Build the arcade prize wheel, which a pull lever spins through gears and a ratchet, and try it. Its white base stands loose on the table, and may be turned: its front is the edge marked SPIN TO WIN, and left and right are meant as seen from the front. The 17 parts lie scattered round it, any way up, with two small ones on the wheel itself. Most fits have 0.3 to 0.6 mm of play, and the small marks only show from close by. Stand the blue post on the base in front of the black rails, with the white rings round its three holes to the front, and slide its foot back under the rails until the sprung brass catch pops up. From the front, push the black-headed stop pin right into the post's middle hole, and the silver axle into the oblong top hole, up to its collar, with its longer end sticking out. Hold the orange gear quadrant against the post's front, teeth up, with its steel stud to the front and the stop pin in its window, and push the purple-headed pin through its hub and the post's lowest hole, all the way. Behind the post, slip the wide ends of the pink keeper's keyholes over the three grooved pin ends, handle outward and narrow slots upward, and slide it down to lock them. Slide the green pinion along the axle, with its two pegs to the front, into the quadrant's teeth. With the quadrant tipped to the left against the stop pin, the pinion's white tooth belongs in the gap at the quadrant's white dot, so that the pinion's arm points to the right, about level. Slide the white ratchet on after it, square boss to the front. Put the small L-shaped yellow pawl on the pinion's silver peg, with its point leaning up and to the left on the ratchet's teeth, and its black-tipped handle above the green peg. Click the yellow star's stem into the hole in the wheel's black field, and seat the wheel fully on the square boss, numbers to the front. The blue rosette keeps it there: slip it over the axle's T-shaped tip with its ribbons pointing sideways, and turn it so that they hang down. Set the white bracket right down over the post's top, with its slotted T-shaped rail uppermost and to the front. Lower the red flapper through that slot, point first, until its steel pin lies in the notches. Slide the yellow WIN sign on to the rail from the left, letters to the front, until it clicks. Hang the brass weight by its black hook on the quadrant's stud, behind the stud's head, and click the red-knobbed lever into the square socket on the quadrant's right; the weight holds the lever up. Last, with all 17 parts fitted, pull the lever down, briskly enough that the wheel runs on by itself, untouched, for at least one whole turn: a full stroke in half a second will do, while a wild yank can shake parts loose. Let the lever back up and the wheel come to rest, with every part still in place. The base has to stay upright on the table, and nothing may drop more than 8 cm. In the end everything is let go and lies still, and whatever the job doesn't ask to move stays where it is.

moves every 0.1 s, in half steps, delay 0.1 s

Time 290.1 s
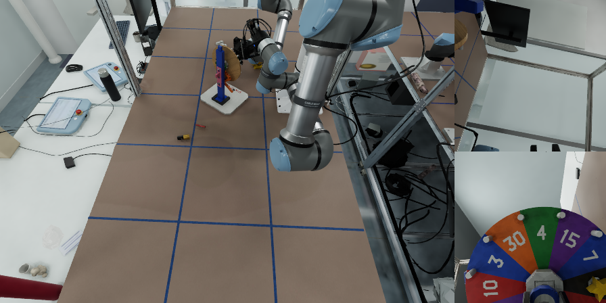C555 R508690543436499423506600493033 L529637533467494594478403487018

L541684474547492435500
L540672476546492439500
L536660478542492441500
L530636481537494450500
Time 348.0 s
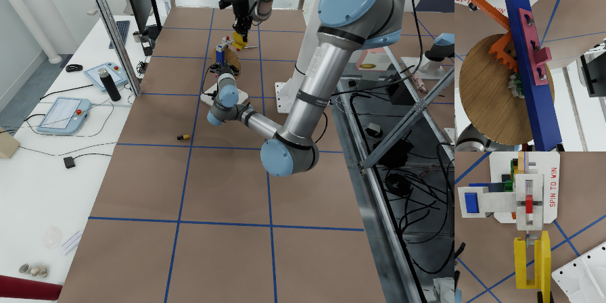C555 R526652526520596482564502577005 L498668508491517598402480494026

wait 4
R498500502502500498495
R496498502
R492498505
R492498505
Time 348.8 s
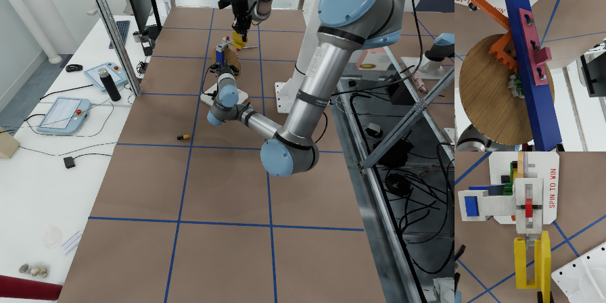C555 R525652527520596482564501577005 L498668508491517598402480494026

R492496505
R492498505
R492498505
R492498505
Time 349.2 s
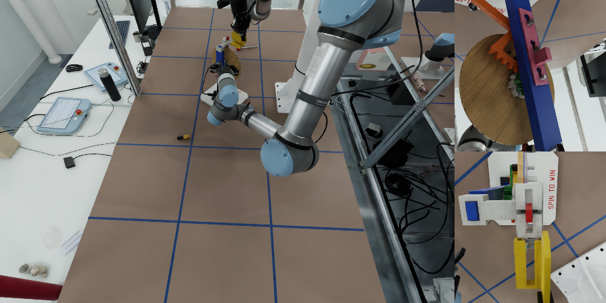C555 R524652528521596482564501577005 L498668508491517598402480494026

R492500505
R492500505
R492502505
R495502507
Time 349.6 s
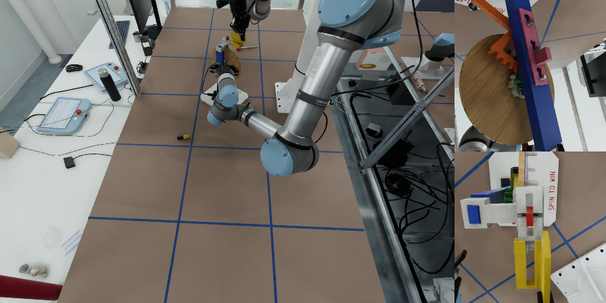C555 R523651528521596482564501577005 L498668508491517598402480494026

R495502507
R495500507
R494500505
R496500502
